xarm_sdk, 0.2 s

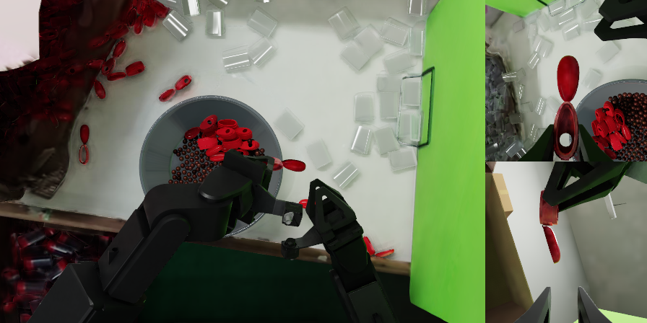R 574 -148 253, 67 38 64, -57 -29 77, 20. L 611 -60 300, 40 -50 -77, -81 20 -55, 18. Camera 563 -22 1298, 6 0 -100, -2 -100 0
right.set_servo_cartesian([574.1, -147.7, 252.8, 50.4, 1.1, 118.4])
right.set_gripper_position(171)
left.set_servo_cartesian([611.4, -59.6, 300.5, -144.6, -19.0, -116.6])
left.set_gripper_position(150)

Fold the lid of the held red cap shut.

right.set_servo_cartesian([572.1, -139.5, 258.8, 49.8, 1.1, 119.3])
right.set_gripper_position(168)
left.set_servo_cartesian([611.4, -59.6, 300.2, -144.6, -19.0, -116.6])
left.set_gripper_position(101)
